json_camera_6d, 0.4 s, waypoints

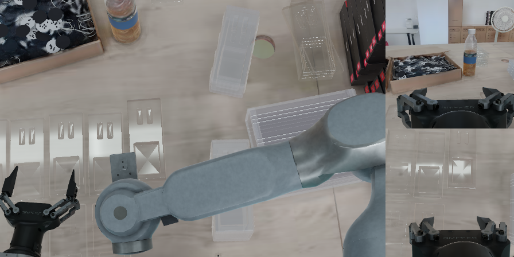R -104 147 1203, -2 9 100, 99 -11 3, 78. L -266 71 1144, 8 -80 59, 100 6 -4, 102. Camera 1276, 0 -32 -95
{"right": {"position": [-0.104, 0.147, 1.203], "rotation": [-0.115, -0.989, 0.088, 0.993, -0.112, 0.035], "gripper": 0.078}, "left": {"position": [-0.266, 0.071, 1.144], "rotation": [0.002, -0.593, -0.805, 0.997, 0.062, -0.044], "gripper": 0.102}}

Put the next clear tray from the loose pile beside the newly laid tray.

{"right": {"position": [-0.013, 0.007, 1.214], "rotation": [-0.169, -0.982, 0.080, 0.985, -0.166, 0.050], "gripper": 0.079}, "left": {"position": [-0.266, 0.071, 1.144], "rotation": [0.002, -0.593, -0.805, 0.997, 0.062, -0.044], "gripper": 0.102}}
